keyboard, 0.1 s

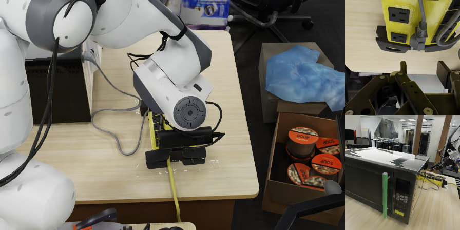R 1 977 946, -10 67 74, -99 0 -14, 46. Camera 1087, 0 74 68, 100 0 0

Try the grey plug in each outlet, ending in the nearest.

> f7 w2 i1
